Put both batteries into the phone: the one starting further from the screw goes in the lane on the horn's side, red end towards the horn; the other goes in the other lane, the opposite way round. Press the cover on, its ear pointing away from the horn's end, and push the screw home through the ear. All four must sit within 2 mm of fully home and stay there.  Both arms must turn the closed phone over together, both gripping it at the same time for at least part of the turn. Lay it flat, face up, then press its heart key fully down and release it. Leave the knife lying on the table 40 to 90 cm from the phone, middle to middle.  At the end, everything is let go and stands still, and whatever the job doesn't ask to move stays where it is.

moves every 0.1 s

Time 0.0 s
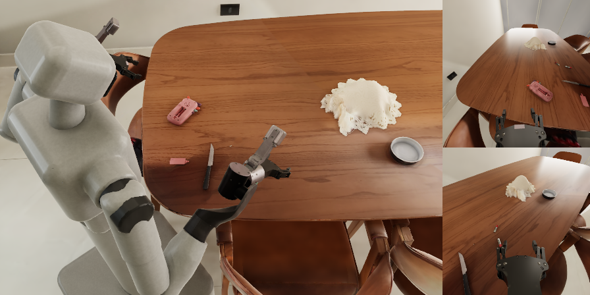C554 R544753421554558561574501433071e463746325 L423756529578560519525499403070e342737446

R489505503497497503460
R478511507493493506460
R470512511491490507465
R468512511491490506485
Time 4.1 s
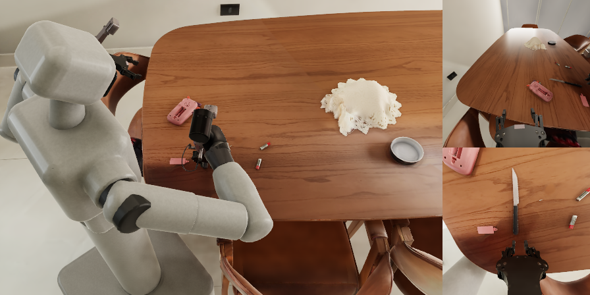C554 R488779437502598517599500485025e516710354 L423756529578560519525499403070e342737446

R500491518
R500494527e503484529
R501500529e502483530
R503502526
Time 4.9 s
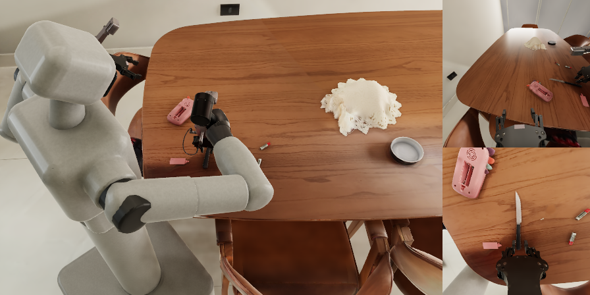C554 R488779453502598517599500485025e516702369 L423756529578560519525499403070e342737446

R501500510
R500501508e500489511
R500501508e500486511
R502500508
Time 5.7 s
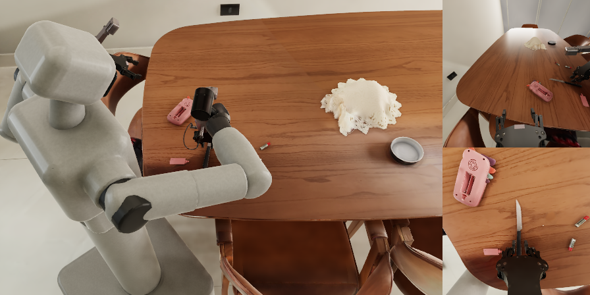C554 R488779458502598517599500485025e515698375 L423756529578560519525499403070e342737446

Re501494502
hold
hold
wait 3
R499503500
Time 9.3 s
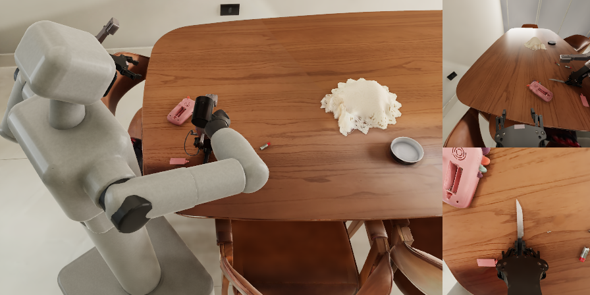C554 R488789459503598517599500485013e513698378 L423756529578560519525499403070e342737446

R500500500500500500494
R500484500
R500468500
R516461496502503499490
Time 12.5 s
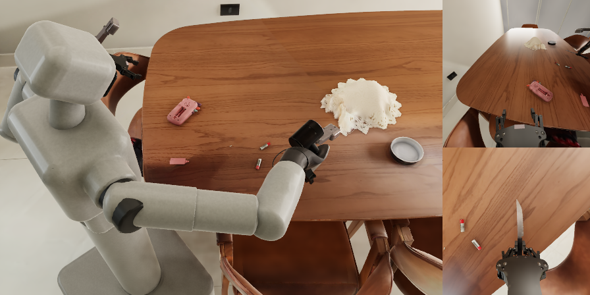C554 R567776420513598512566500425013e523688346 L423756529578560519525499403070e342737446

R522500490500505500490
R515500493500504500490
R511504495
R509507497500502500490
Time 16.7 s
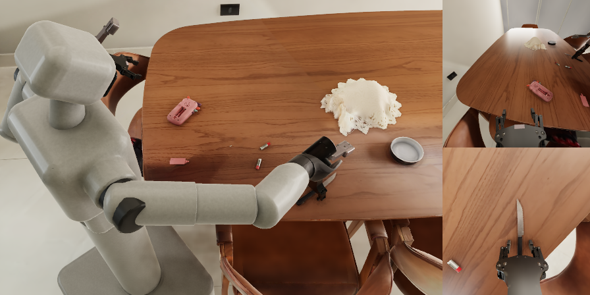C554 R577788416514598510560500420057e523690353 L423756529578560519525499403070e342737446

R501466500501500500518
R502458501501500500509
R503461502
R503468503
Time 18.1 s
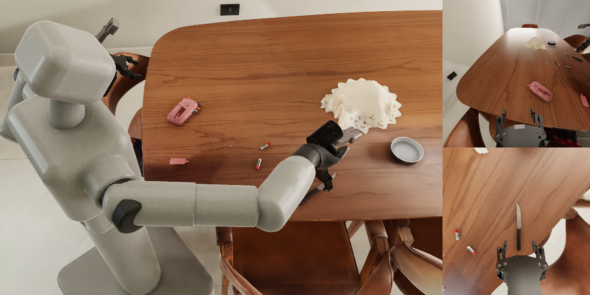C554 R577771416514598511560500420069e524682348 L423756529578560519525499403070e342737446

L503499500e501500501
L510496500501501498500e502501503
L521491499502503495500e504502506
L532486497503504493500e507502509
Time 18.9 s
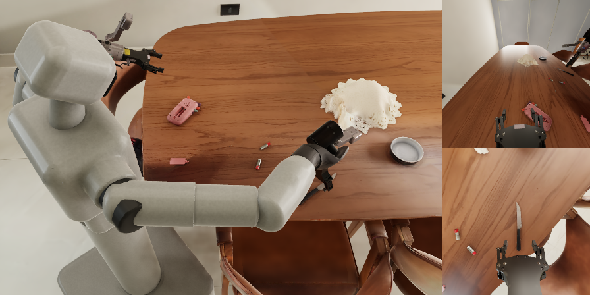C554 R577771416514598511560500420069e524682348 L449744526590541514515499401070e347739453

L564461482503507485500e517502522
L566457477502508484500e518500524
L566454473500508484500e520499527
L563453469498508485500e521497528
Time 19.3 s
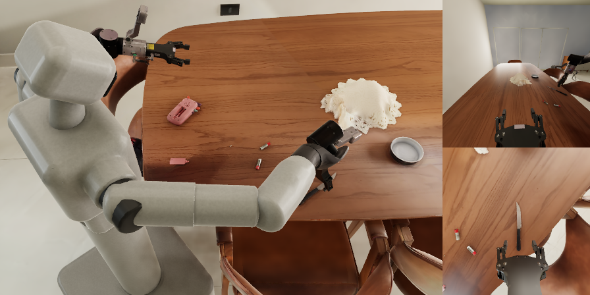C554 R577771416514598511560500420069e524682348 L475726517598519505505497400070e355738463

L560454465497508486500e522495528
L556457463496507488500e522492529
L552461461494506490500e521490529
L548467460492505492500e521487529
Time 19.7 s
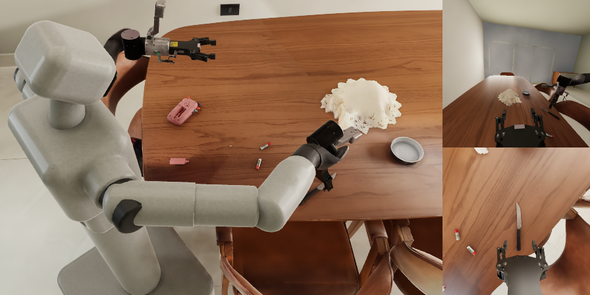C554 R577771416514598511560500420069e524682348 L497709502600502496496488401070e363735474

L543474459491505495500e521485528
L539484461491504499500e520483528
L534494464490502502500e519480527
L529505468490501505500e517478526
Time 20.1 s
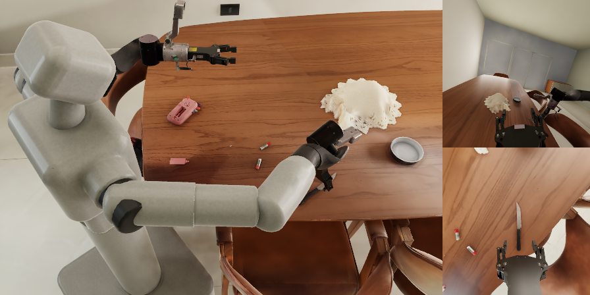C554 R577771416514598511560500420069e524682348 L512705488600501493494472404070e371728485

L523517473490499509500e515477525
L518528480491497513500e514475523
L511538485492496516500e512474522
L503546492493493519500e510473520
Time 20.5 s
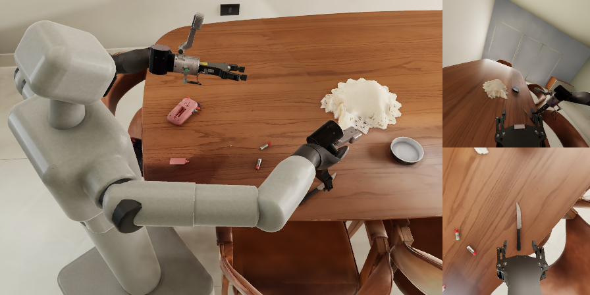C554 R577771416514598511560500420069e524682348 L518718481598520498507457410070e376719494

L495553500494491521500e508473518
L486556505495491522500e506473516
L477559512497489523500e504474514
L469559518499488524500e502475512
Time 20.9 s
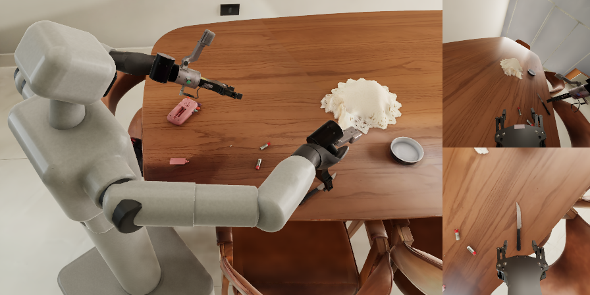C554 R577771416514598511560500420069e524682348 L511743484585552509535457417070e378708500

L461557520499487524500e501475511
L455551523500487523500e500476509
L450547525500487523500e498478508
L448540524501487522500e498480506
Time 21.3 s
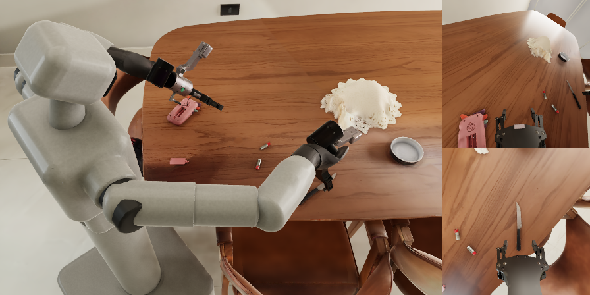C554 R577771416514598511560500420069e524682348 L492764493560577523563473427070e378700503

L448533523502488520500e498482505
L450527521501489518500e497484504
L454521518501490516500e496486503
L460515516501491513500e497488502
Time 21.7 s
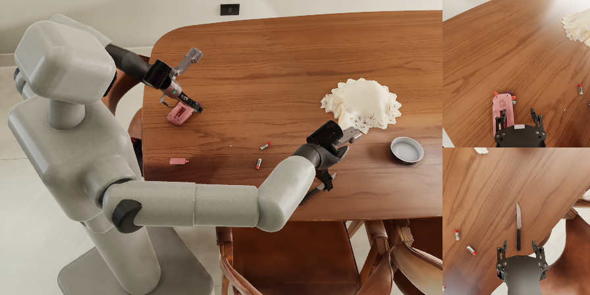C554 R577771416514598511560500420069e524682348 L472776500534589531578492438070e377694505

L467511512501493511500e497491502
L476507509501495508500e498493501
L487504505501497504500e499496501
L494501504e499498500
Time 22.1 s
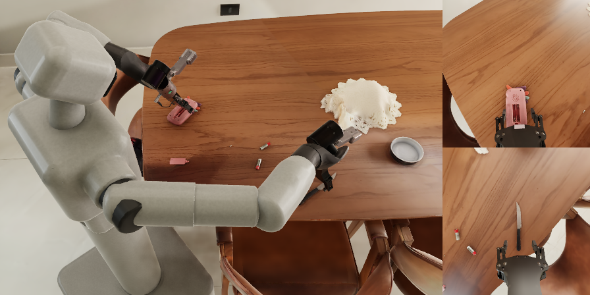C554 R577771416514598511560500420069e524682348 L463778503524591533582500443070e377691505

L498500501
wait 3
L499500501
L499500502
L499502502
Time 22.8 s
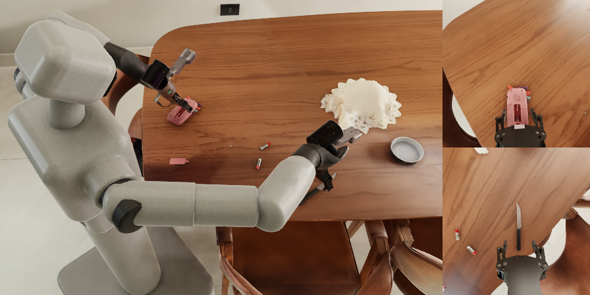C554 R577771416514598511560500420069e524682348 L463778504523591534582500443070e376691505

L500504501
L499505501
L499507500
L499507500
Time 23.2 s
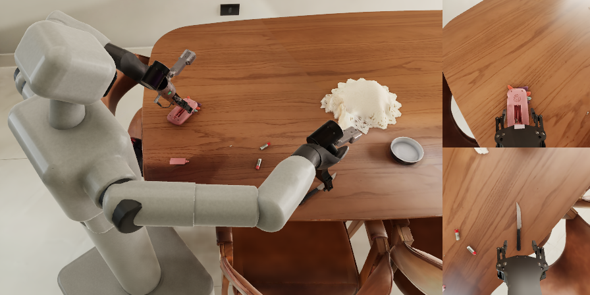C554 R577771416514598511560500420069e524682348 L463780504523591534582500443070e376692505

L499507500
L500507500
L500507500
L499506500
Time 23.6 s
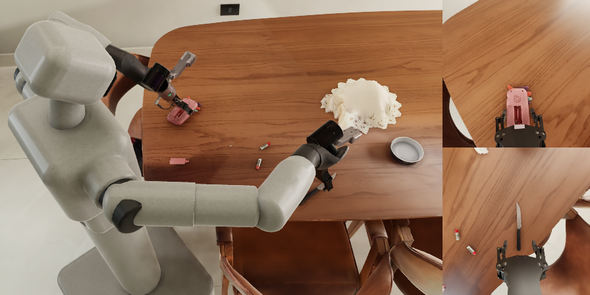C554 R577771416514598511560500420069e524682348 L463782504523591534582500443070e377692505

L499506500
L500507500
L500507500
L499507500
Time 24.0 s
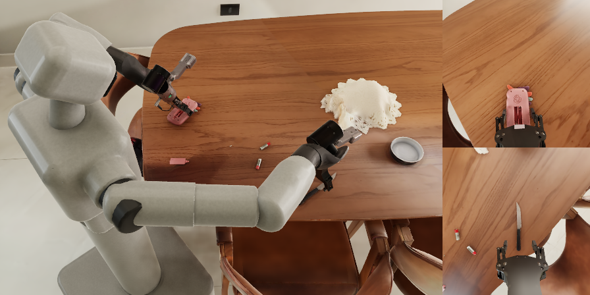C554 R577771416514598511560500420069e524682348 L463784504523591534582500443070e377693505

L499507500
L499506500
L499506500
L500506500
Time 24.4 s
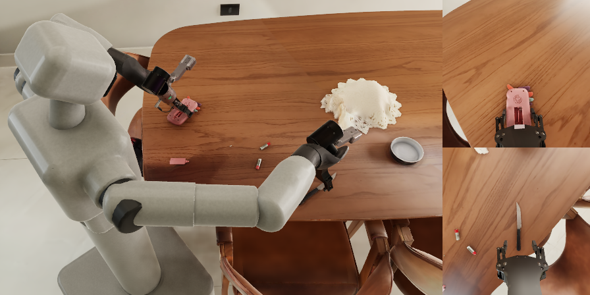C554 R577771416514598511560500420069e524682348 L462786504523591534582500443070e378694505

L500507500
L500506500
L499504500
L499502500
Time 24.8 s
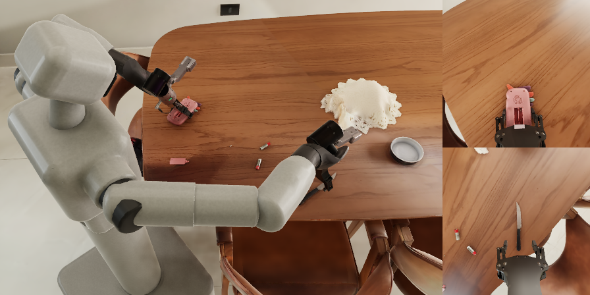C554 R577771416514598511560500420069e524682348 L462788504523591534582500443070e378694505

hold
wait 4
L500500500500501500487
L500500500500501500487
L500500500500500500491
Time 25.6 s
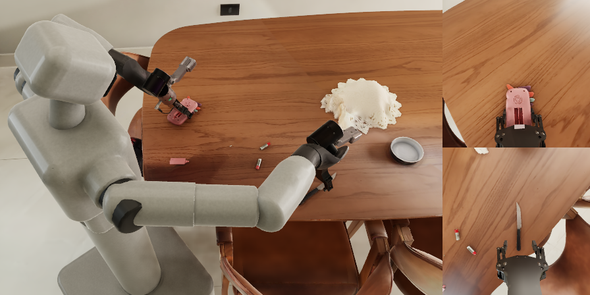C554 R577771416514598511560500420069e524682348 L463788504524591534582500443067e378694505

L500500500500500500491
L500500500500500500491
L501488498500503500490
L502476496500506500490
L508478493500512499490
L511487491500518499490
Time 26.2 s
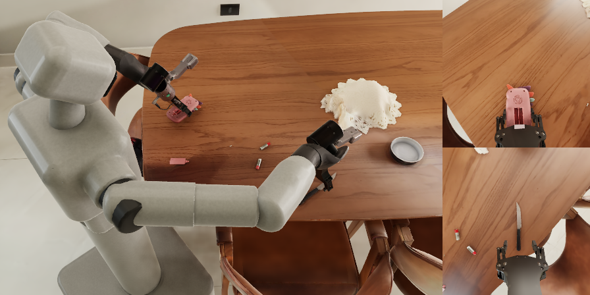C554 R577771416514598511560500420069e524682348 L464782502527591530574500432067e376691505

L509495489500520500490
L508497489500519500490
L509498488500519499490
L509498489500519499490
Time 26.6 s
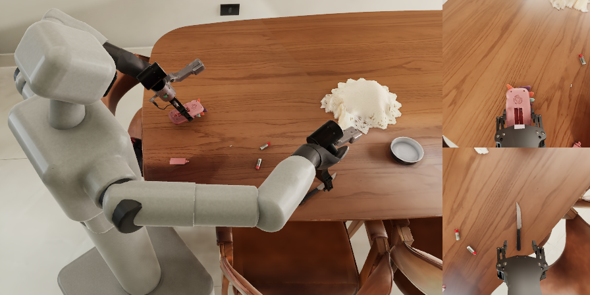C554 R577771416514598511560500420069e524682348 L467781497535591521551500414067e374690505

L508499489500519500490
L509499490500519500490
L509499490500519500490
L509499489500519500490
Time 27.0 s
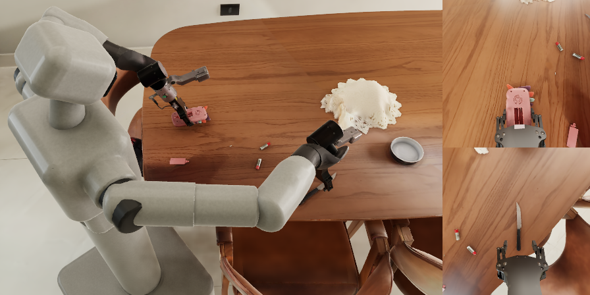C554 R577771416514598511560500420069e524682348 L470782492539592510525500403067e375688506

L509499489500519500490
L509499490500519499490
L509498490500519499490
L508499489501519500490
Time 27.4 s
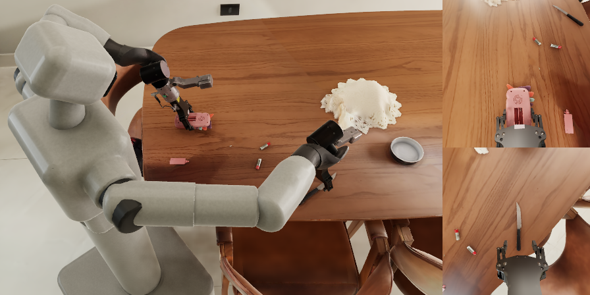C554 R577771416514598511560500420069e524682348 L473782487541591498497499400067e377687506

L509499489501519500490
L509499489500519500490
L509498490500519500490
L509498490500519500490
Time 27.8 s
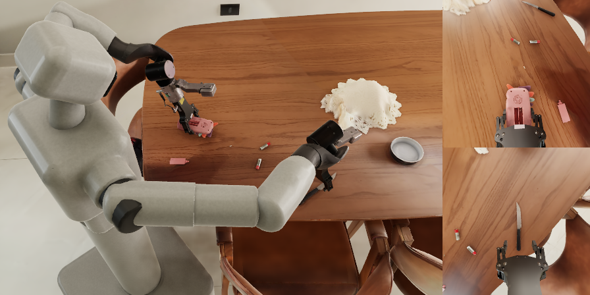C554 R577771416514598511560500420069e524682348 L476782482538591487469499405067e382685506

L510498489500519499490
L510499490501519499490
L510499490501520500490
L510499489500520500490
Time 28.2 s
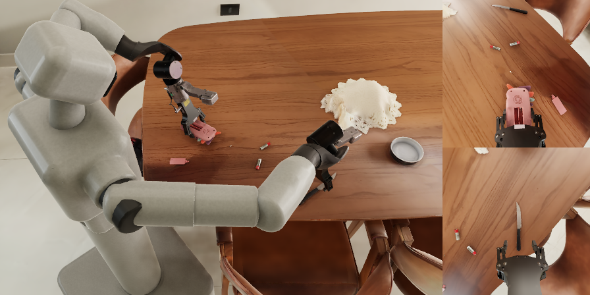C554 R577771416514598511560500420069e524682348 L479782477533591476443499418067e390682506

L510498489500519499490
L509499490500519499490
L510499489500519500490
L510499490501519500490
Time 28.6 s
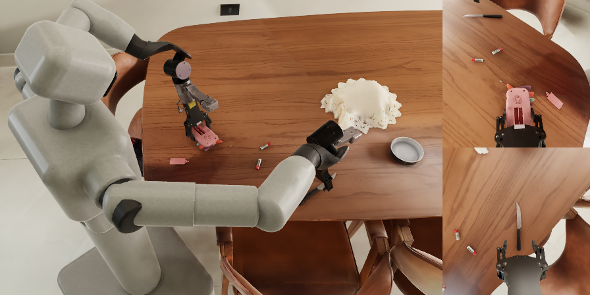C554 R577771416514598511560500420069e524682348 L482782472525591468423499437067e399680505

L510498489501520499490
L509499489500520499490
L509499489500519500490
L509499490501519500490
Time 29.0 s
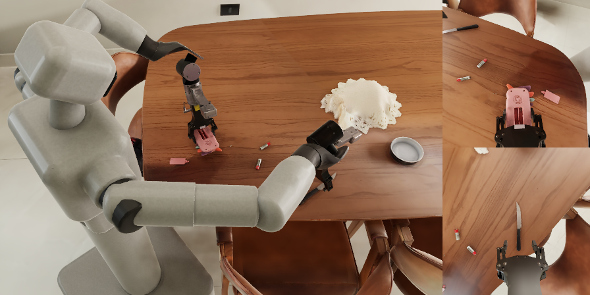C554 R577771416514598511560500420069e524682348 L485782467516591462408499461067e408679502

L510499490501520499490
L510499489500520499490
L509500489500518500490
L507501490500516500490
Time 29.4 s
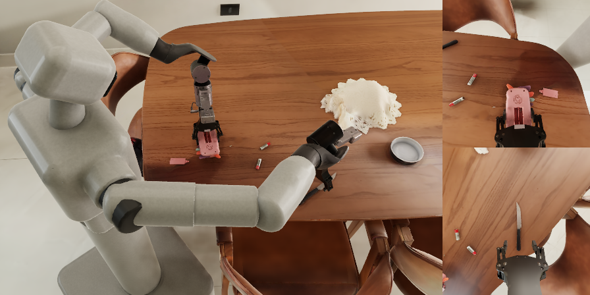C554 R577771416514598511560500420069e524682348 L488782463505591459401500487067e417679498

L505501493500512500490
L504503496500507500490
L502505497500505500490
L501505497500505500490
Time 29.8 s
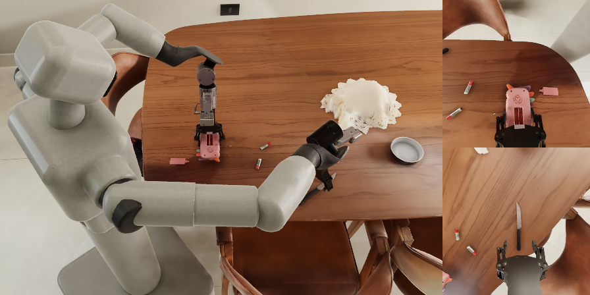C554 R577771416514598511560500420069e524682348 L489783462501591459400500498067e421681495

L501505497500504500490
L502504497500504500490
L501505497500504501490
L501503497
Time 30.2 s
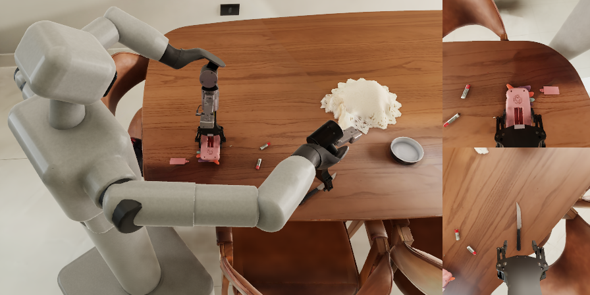C554 R577771416514598511560500420069e524682348 L490785461499591459400500503067e424682493

L500501498
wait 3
L500502500
L500504500
L500506500
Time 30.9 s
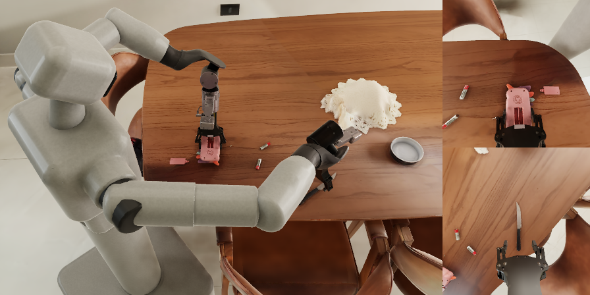C554 R577771416514598511560500420069e524682348 L490786461498591459400499503067e424683493

L500505499
L500505499
L501504499
L501505500
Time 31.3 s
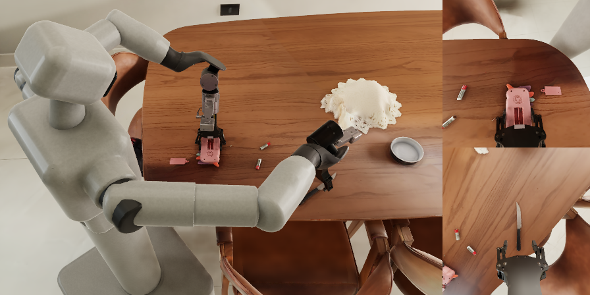C554 R577771416514598511560500420069e524682348 L490788460498591459400499503067e425684493

L501505500
L500504500
L500500500
hold
L500499500
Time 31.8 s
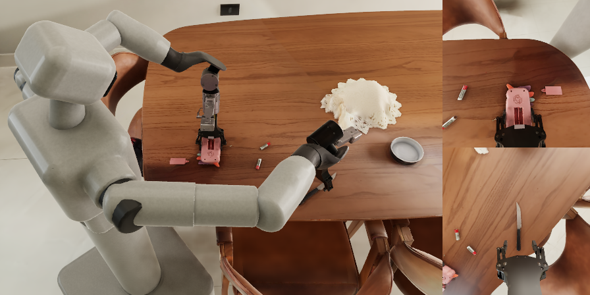C554 R577771416514598511560500420069e524682348 L490788460498591459400500504067e425684492

hold
R493502509500500499460 L500500500500500500514
R485503518500500499460 L500500500500500500505
R478505526501499499460 L500498500
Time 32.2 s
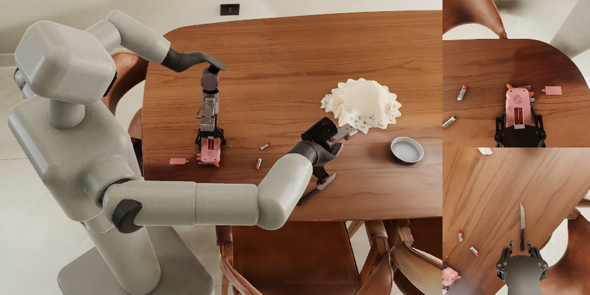C554 R574771421516598511559500420033e524682349 L490788460498591459400500504069e425683493

R478505526501499499478 L500497500
R478505525501499499489 L500482501
R479505525e498514509 L499469501
R485504516e498515505 L501475502
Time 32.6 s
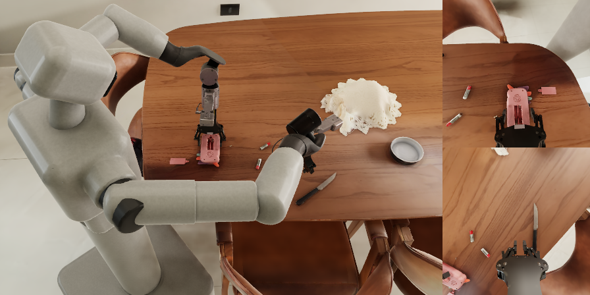C554 R566773430517598512560499420017e523685353 L490781461498591459400499503070e422679494

R485504515 L494481511501494499500
R486504516501500499500 L485481519501487500500
R485503518 L486481521501488500500
R484504517e496515508 L484484521501488500500
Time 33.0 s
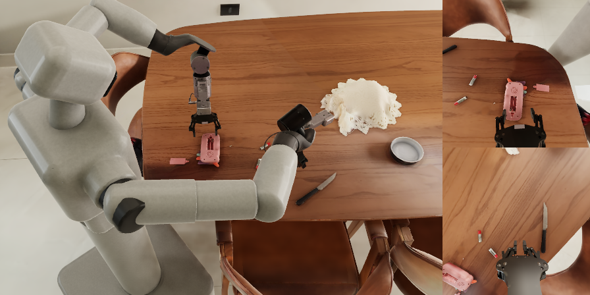C554 R562773436519597513560499420017e523688356 L485774467504592460401499489070e413673499

R483504519e495519510 L481485523501485499500
R483505517 L484488521501487500500
R485505517501500500500 L484488520501488500500
R486504519501500499500 L482486523501486500500
